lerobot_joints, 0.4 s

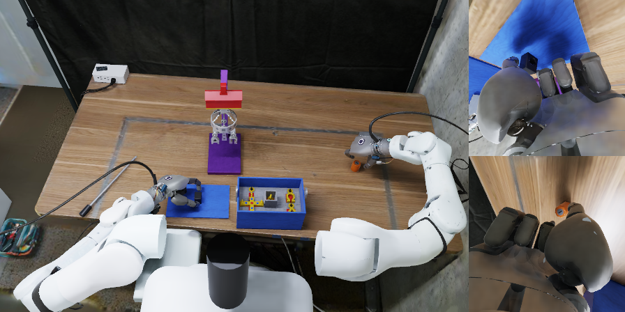R joints -19 -64 -37 -68 -82 57 -14, 576 -400 70, 13 -12 -98, -68 -74 0, 44, tips 7 -133 240, 12 -191 244, 17 -136 140, 37 -141 133, 51 -143 120. L joints 87 52 5 -118 29 -1 -7, 388 175 33, 5 -51 -86, 100 8 1, 48, tips -42 135 239, -40 193 240, -8 145 143, 13 145 141, 30 153 122. Camera -339 -14 1292, 59 5 -81, 9 -100 1
{"right_j1.pos": -18.7, "right_j2.pos": -64.1, "right_j3.pos": -36.6, "right_j4.pos": -68.5, "right_j5.pos": -82.0, "right_j6.pos": 56.6, "right_j7.pos": -14.3, "right_grip.pos": 47, "right_thumb_x.pos": 7.5, "right_thumb_y.pos": -133.0, "right_thumb_z.pos": 240.4, "right_index_x.pos": 11.8, "right_index_y.pos": -190.9, "right_index_z.pos": 244.0, "right_middle_x.pos": 16.9, "right_middle_y.pos": -136.0, "right_middle_z.pos": 139.7, "right_ring_x.pos": 36.6, "right_ring_y.pos": -140.5, "right_ring_z.pos": 132.6, "right_little_x.pos": 51.0, "right_little_y.pos": -143.0, "right_little_z.pos": 119.8, "left_j1.pos": 87.4, "left_j2.pos": 52.3, "left_j3.pos": 4.6, "left_j4.pos": -117.8, "left_j5.pos": 28.9, "left_j6.pos": -0.9, "left_j7.pos": -7.4, "left_grip.pos": 50, "left_thumb_x.pos": -41.5, "left_thumb_y.pos": 135.3, "left_thumb_z.pos": 239.1, "left_index_x.pos": -39.6, "left_index_y.pos": 192.5, "left_index_z.pos": 240.2, "left_middle_x.pos": -7.9, "left_middle_y.pos": 144.7, "left_middle_z.pos": 142.7, "left_ring_x.pos": 12.5, "left_ring_y.pos": 144.7, "left_ring_z.pos": 140.6, "left_little_x.pos": 29.7, "left_little_y.pos": 152.7, "left_little_z.pos": 122.1}

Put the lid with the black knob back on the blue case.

{"right_j1.pos": -18.7, "right_j2.pos": -64.1, "right_j3.pos": -36.6, "right_j4.pos": -68.5, "right_j5.pos": -82.0, "right_j6.pos": 56.6, "right_j7.pos": -14.3, "right_grip.pos": 49, "right_thumb_x.pos": 7.6, "right_thumb_y.pos": -133.3, "right_thumb_z.pos": 240.4, "right_index_x.pos": 12.0, "right_index_y.pos": -190.3, "right_index_z.pos": 243.9, "right_middle_x.pos": 16.8, "right_middle_y.pos": -136.0, "right_middle_z.pos": 139.6, "right_ring_x.pos": 36.6, "right_ring_y.pos": -140.5, "right_ring_z.pos": 132.6, "right_little_x.pos": 51.0, "right_little_y.pos": -143.0, "right_little_z.pos": 119.8, "left_j1.pos": 86.7, "left_j2.pos": 52.1, "left_j3.pos": 5.3, "left_j4.pos": -117.2, "left_j5.pos": 28.8, "left_j6.pos": -1.1, "left_j7.pos": -7.4, "left_grip.pos": 0, "left_thumb_x.pos": -37.0, "left_thumb_y.pos": 144.1, "left_thumb_z.pos": 237.3, "left_index_x.pos": -35.4, "left_index_y.pos": 181.8, "left_index_z.pos": 238.6, "left_middle_x.pos": -7.9, "left_middle_y.pos": 144.7, "left_middle_z.pos": 142.7, "left_ring_x.pos": 12.6, "left_ring_y.pos": 144.7, "left_ring_z.pos": 140.8, "left_little_x.pos": 29.7, "left_little_y.pos": 152.7, "left_little_z.pos": 122.1}
